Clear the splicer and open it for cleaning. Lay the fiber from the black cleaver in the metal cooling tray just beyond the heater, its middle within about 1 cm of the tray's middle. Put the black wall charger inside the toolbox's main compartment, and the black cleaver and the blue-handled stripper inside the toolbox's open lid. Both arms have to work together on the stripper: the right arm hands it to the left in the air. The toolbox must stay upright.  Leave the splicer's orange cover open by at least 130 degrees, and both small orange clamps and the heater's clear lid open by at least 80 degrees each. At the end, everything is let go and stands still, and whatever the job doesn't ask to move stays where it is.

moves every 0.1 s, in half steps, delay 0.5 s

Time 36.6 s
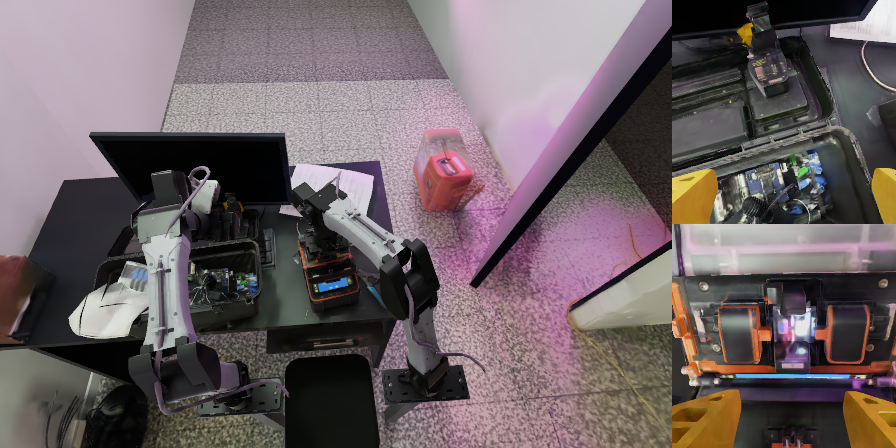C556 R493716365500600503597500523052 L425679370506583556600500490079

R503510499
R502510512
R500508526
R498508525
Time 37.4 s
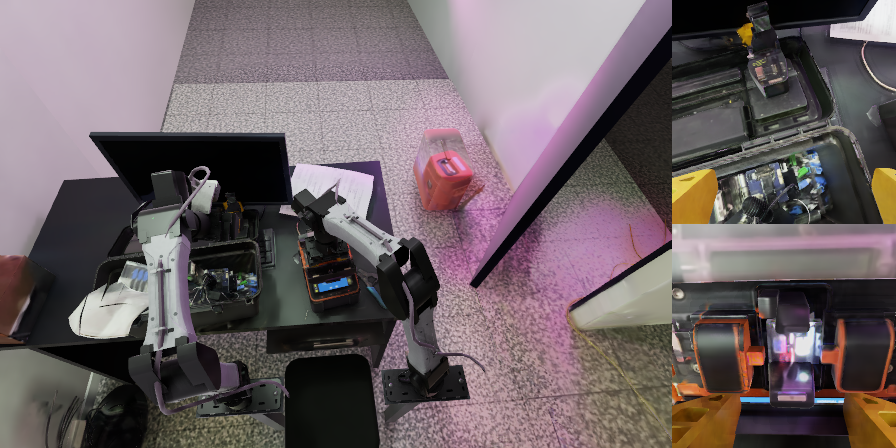C556 R493721365500600502597499523052 L425679370506583556600500490079

R500508515
R501510513
R499508513
R499508513
R499506513
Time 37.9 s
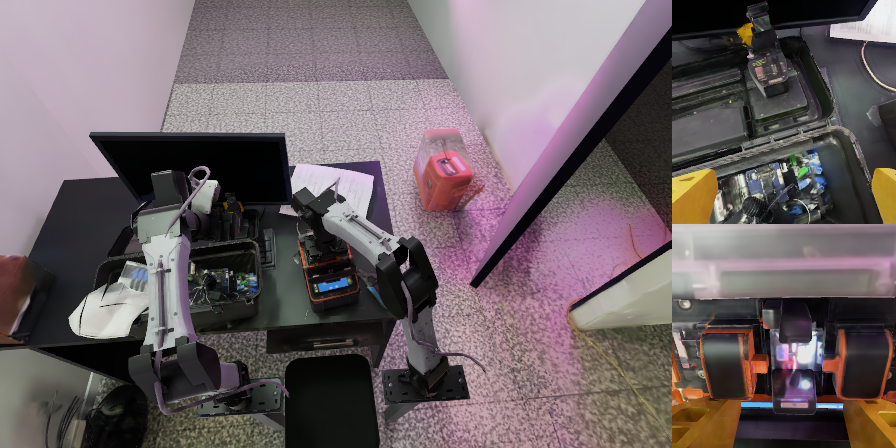C556 R492720366500600502597500523052 L425679370506583556600500490079

R499506513
R499506513
R499506513
R499506513
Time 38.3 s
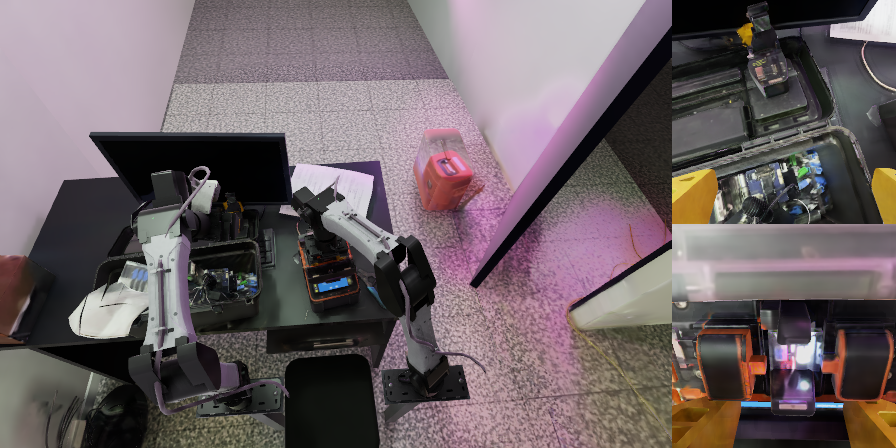C556 R493721366500600500597500523052 L425679370506583556600500490079

R499506513
R499506513
R498502514
R499496517
R499490519
R498486521
R497482523506500500500
R496482524506500500500
R496488524
R496492524
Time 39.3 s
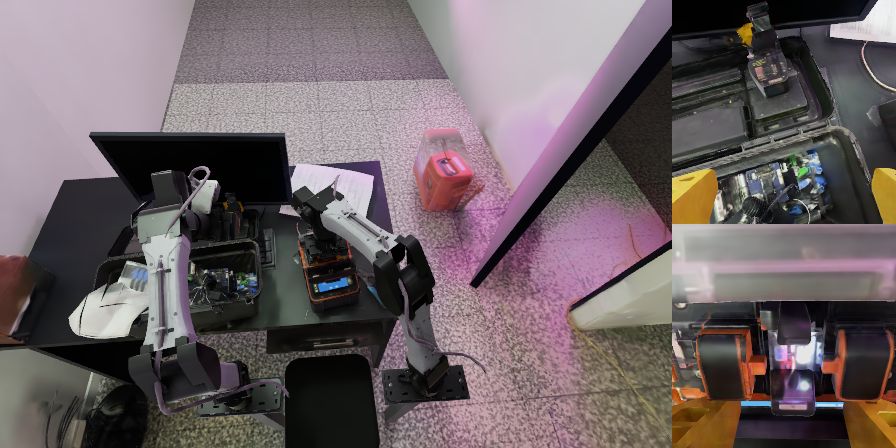C556 R493721366501600499597499523052 L425679370506583556600500490079

R497496527
R498498521
R498496516
R497496518
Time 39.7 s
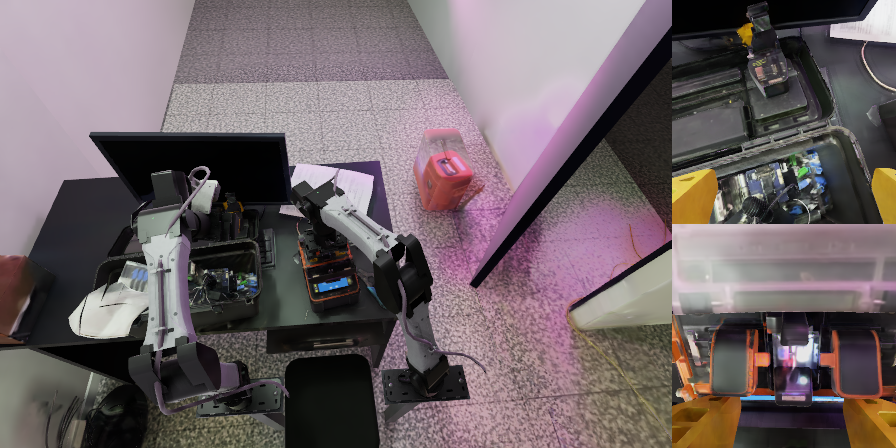C556 R492717368500600499597500523052 L425679370506583556600500490079

R496496516
R498496516
R498496516506500502500
R496496516506500502500
